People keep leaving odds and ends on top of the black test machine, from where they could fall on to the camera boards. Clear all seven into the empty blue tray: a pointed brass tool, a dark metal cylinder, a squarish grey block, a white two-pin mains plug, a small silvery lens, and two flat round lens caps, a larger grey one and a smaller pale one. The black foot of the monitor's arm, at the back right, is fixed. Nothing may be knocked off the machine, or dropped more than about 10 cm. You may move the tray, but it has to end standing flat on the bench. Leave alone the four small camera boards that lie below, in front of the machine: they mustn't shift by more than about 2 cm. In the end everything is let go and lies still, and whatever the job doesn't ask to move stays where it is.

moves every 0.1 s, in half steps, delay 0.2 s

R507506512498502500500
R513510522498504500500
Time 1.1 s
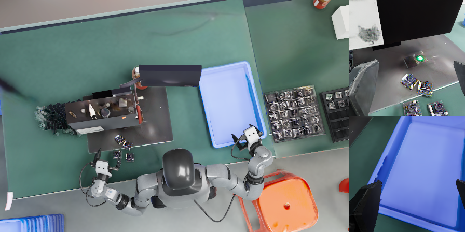C579 R565962322459558570587503549080e574956256 L426964300521526594598496480080e453972239

R530522546497510495491
R544532566496514493491
R561546591492520492487
R570556605488524491491
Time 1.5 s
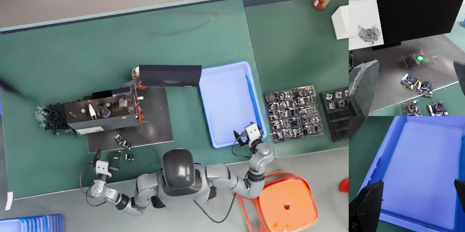C579 R568964327461559571589504546074e575956260 L426964300521526594598496480080e453972239

R576564611485526492486
R578568611483526492490
R573558598486524490489
R564552583488520491494
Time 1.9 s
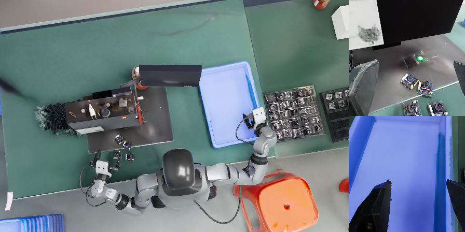C579 R579973346472564572594504533057e577955275 L426964300521526594598496480080e453972239

R548536559492514492495
R537522542494510492500
R522506522498504493500
R512494511501500494500
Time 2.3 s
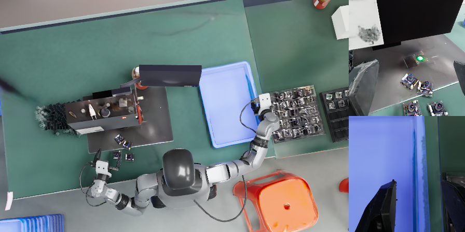C579 R588982359482570569598504522047e576953288 L426964300521526594598496480080e453972239

R506486508503498495500
R504482509505498495500
R502484509505500495500
R500482510505498495500
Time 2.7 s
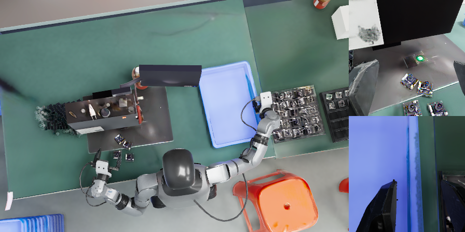C579 R590984360484571568598503520047e575952291 L426964300521526594598496480080e453972239

R500484508
R501492504
R501494502
hold
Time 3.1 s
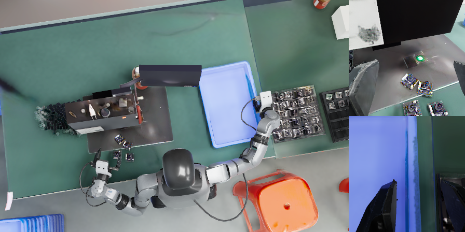C579 R590983361485571569598501521047e575952291 L426964300521526594598496480080e453972239

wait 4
R499510506
R499520512
R498538516502502500500
R496558516
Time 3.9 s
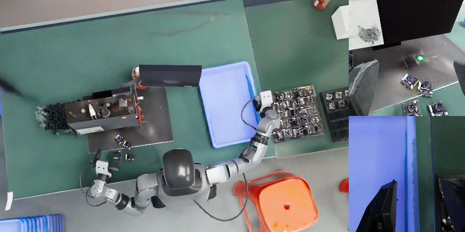C579 R590982362485570570598500521047e575952291 L426964300521526594598496480080e453972239

R498558510
R499552506
R496544499
R494538501
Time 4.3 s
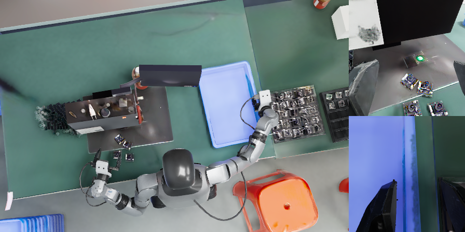C579 R591990364486569570598501519047e573953294 L426964300521526594598496480080e453972239

R496522501
R496514501
R494506501498498500460
R492506500498498501460
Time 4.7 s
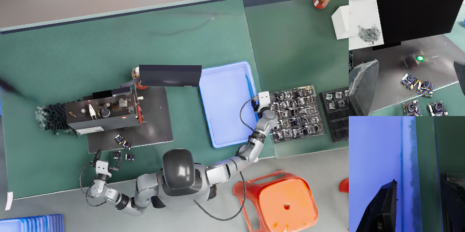C579 R591995364486570570598501519047e572955294 L426964300521526594598496480080e453972239

R492506500498498501468
R494504501500498500488
R498504501500500500494
R498504501500500500494
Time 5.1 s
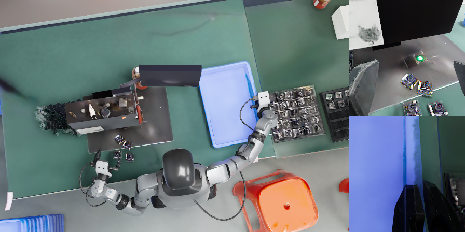C579 R590995364484570570598502520007e572955295 L426964300521526594598496480080e453972239

R498504500500500500494
R489504495
R480504491
R459502482500502500494
R441504473499504504494
R421500469499502506493
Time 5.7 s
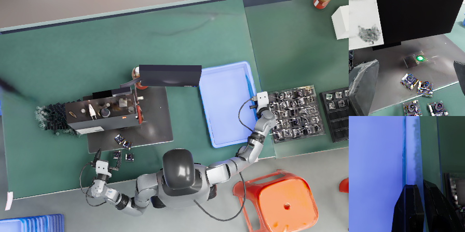C579 R589995364488570571598498519007e571957292 L426964300521526594598496480080e453972239

R408502464498500508493
R406502461498500508493
R407502457498500508493
R411504458496500507493
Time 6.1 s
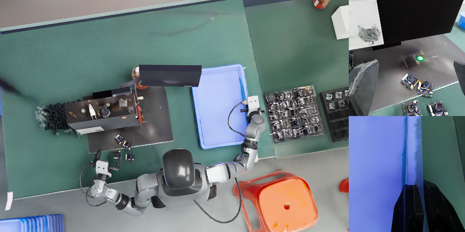C579 R578995359491569571599497516007e568963285 L426964300521526594598496480080e453972239

R419502460496500507493
R438502469
R452502476
R471504485
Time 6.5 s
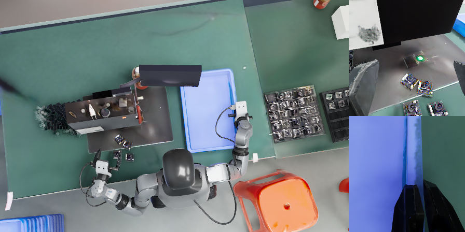C579 R565995353491569571599499513007e563969281 L426964300521526594598496480080e453972239

R480504489
R487504493499496504530
R487506493499496504530
R491506494499498504521
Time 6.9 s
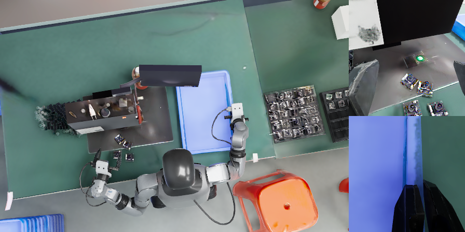C579 R562995352491570571599499513010e561971280 L426964300521526594598496480080e453972239

R493504494
R495502497
R497502497
hold
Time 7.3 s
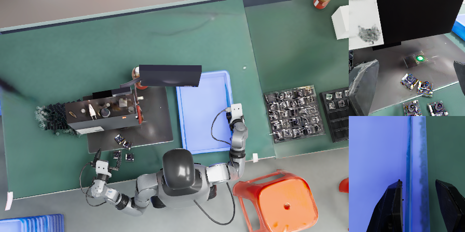C579 R561995351490570571599500514035e560971279 L426964300521526594598496480080e453972239

hold
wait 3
R501482502502500500500 L498486501508500500500
R503466503504500499500 L496472501515500499500
R514434501508500500500 L491434504531500499500
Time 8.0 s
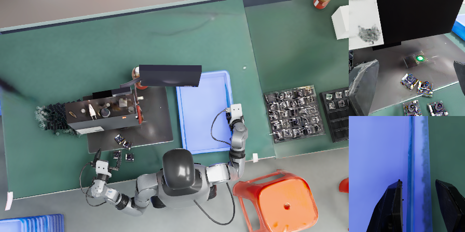C579 R560995351489570571599501515035e561971279 L426964300521526594598496480080e453973239

R526408502510500500500 L488406507545502500500e477498511
R553406494508502502500 L484370515558500499494e463496526
R576416485503506503500 L481348520564498497494
R596436478501510502500 L477338529563494496494
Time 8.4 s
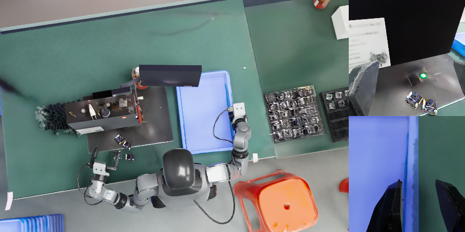C579 R563984351489566574599500515035e564968281 L424953301520507598598500480078e450973243

R607454472501512504500 L474344533557492495500
R611468473501512502500 L473350545547490495494
R611472475503512503500 L471358555539490493500
R591480483504510501500 L471370571524488493493
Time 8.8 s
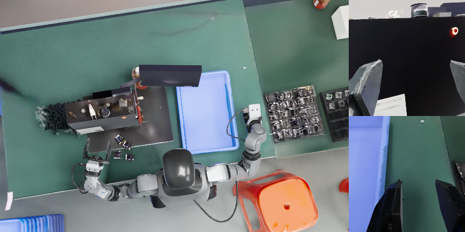C579 R579974347491566574599500511035e574960279 L419924307515470594599508487071e439970255

R569486486504508501500 L467378585516486494495
R541490493504506499500 L466398609496480489494
R525490498 L463416629484476482500
R515490499e507488496 L467442638468472470495
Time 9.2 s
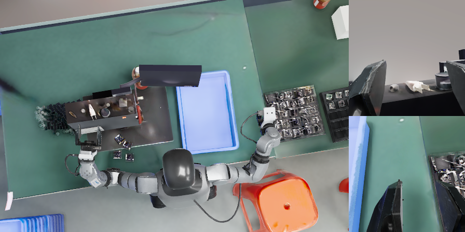C579 R592972344493566575600502508035e578955275 L414898319506452588600508498062e428958272

R513494499e507488496 L472462641458472461500
R510492500 L478486618451476464500
R510490502 L479504596448482469500
R508494500 L475522562442488476494
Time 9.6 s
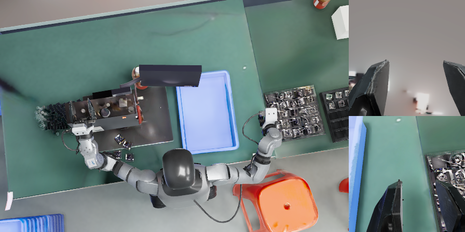C579 R593971343494565576600501507035e578954274 L408883339484464592599491513057e425938285

R506496499 L473526537441490480494
R504498501 L467546509437494487494
L471562493436498491500
L472578479435500495500
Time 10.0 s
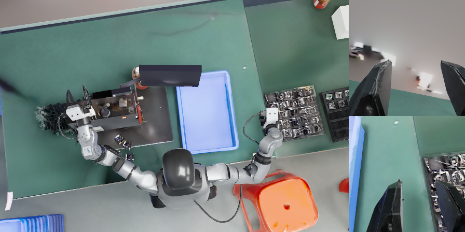C579 R594970344495565576600500506035e578953274 L405882348475495597595482524051e428919288

L475572465443502499500
L475576457444504501500
L477576449446506503500
L478568447451506507495
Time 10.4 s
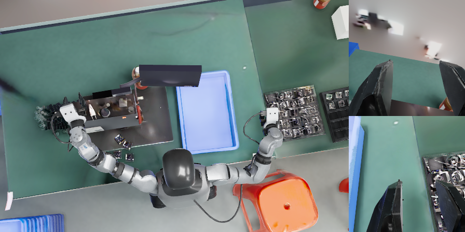C579 R594970344495564576600501506035e579953274 L400891342477527593595487527049e429907280

L480562448457508508495
L488542462469508509500
L494526474480506507500
L502508490490504506500
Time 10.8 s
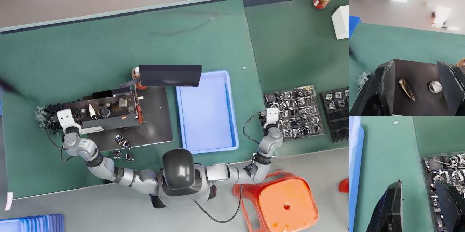C579 R595970344495565576600500506035e579953274 L396903332481550585597495525044e429905276

L503496497497502505500
L506490501
L504488501
L506488501
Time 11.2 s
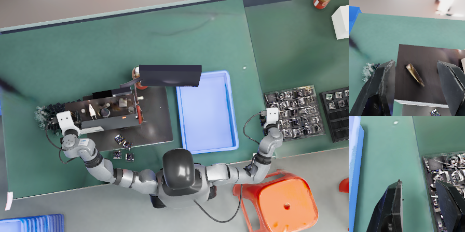C579 R595970344495565576600500506035e579953274 L395906330481556581597498524044e428905274

L506488501
L503492503
L501494502
L501496502
